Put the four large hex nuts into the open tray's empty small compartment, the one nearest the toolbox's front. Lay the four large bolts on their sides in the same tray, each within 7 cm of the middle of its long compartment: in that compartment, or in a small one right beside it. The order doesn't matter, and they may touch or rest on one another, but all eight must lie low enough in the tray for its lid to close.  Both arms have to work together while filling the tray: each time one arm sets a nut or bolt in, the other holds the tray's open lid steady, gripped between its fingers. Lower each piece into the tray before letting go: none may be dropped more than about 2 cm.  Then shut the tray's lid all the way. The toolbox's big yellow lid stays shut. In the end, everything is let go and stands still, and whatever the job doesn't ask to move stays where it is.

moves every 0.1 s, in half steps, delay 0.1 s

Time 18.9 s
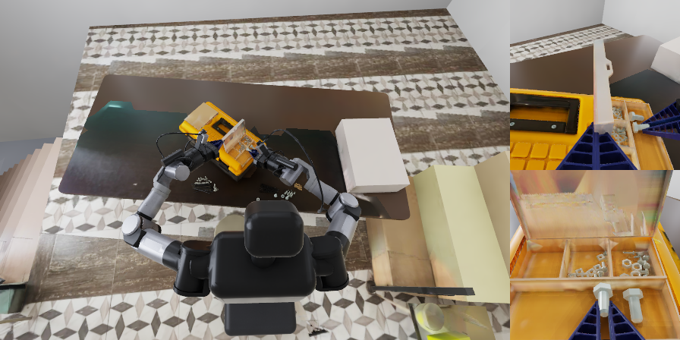C566 R501781402429537560564500577011e598745315 L473755403566526571575486435002e402735292

R500500500500500500512
hold
hold
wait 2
R502490497
R506478495
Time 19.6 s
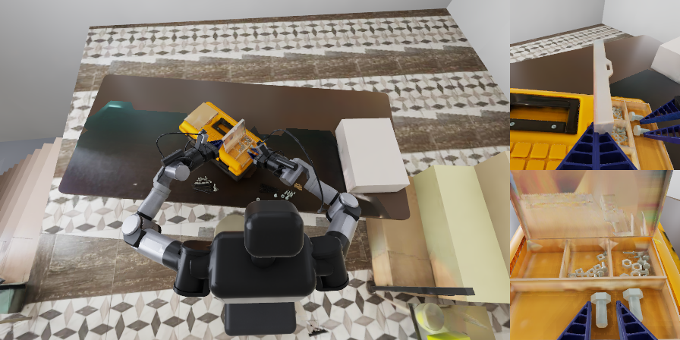C566 R501781402429538559564500577024e599744315 L473755403566526571575486435002e402735292

R518460486497502498500
R528450476492502494500
R549456449478506482500
R569470429462512470500
R569492419460512466500
